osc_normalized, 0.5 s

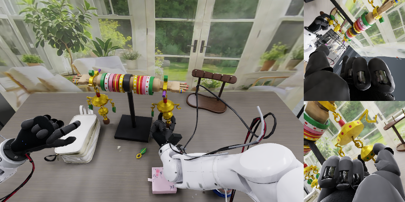R 587 -75 133, 83 -45 33, -52 -85 14, 42, tips -25 -124 208, -13 -173 204, -10 -117 108, 4 -115 106, 15 -113 97. L 395 232 281, 48 -73 -48, 20 -44 87, 48, tips -29 129 200, -12 177 193, -8 129 111, 4 125 96, 20 119 86. Camera 87 -21 690, 73 2 -68, 2 -100 -1

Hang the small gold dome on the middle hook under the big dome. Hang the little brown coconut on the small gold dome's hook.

[-0.003, -0.002, -0.018, 0.000, 0.000, 0.000, 0.30, 0.000, 0.000, 0.000, 0.000, 0.000, 0.000, 0.000, 0.000, 0.000, 0.000, 0.000, 0.000, 0.000, 0.000, 0.000, 0.000, 0.000, 0.000, 0.000, 0.000, 0.000, -0.07, 0.000, 0.000, 0.000, 0.000, 0.000, 0.000, 0.000, 0.000, 0.000, 0.000, 0.000, 0.000, 0.000, 0.000, 0.000]
